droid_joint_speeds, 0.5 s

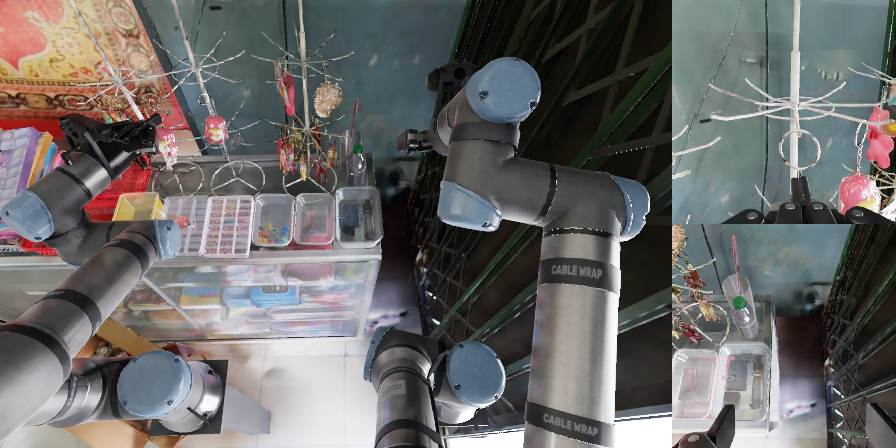R joints 75 -127 112 -104 -82 -14, 377 -232 429, 50 0 -87, 0 -100 0, 88. L joints 90 -102 138 -206 -115 4, 489 331 411, 90 -41 -16, -42 -91 0, 1. Camera -119 -30 985, 51 -2 -86, -3 -100 0

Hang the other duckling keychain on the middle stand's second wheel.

[0.00, 0.00, 0.00, 0.00, 0.00, 0.00, 0.00, -0.04, 0.06, -0.04, -0.02, 0.04, -0.01, 1.00]
